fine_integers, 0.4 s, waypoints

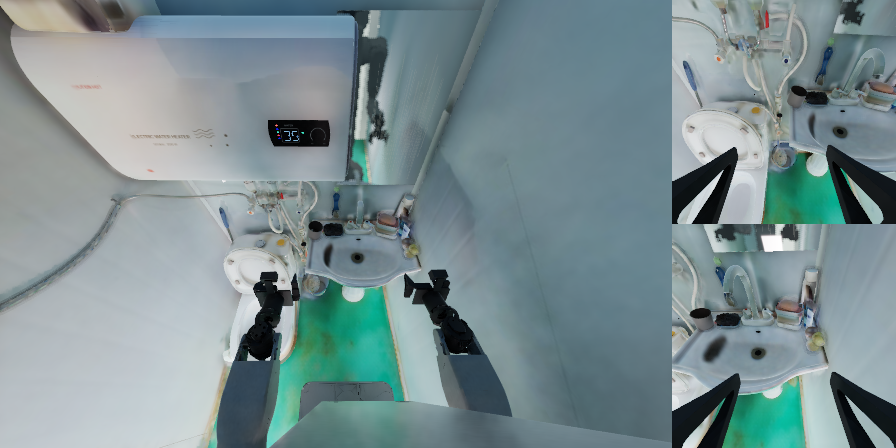R 452 -233 401, 93 3 -36, 2 -100 -3, 89. L 443 245 412, 94 1 -34, 2 -100 3, 89. Base. Camera 156 59 1021, 66 0 -75, 0 -100 0
45210,-23270,40121,-25624,-69,-17576,8932,44326,24506,41245,25666,547,17930,8915,0,0,0

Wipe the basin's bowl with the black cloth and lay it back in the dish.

45203,-23260,40104,-25629,-59,-17564,8932,44344,24506,41264,25662,547,17936,8914,1976,-105,-16
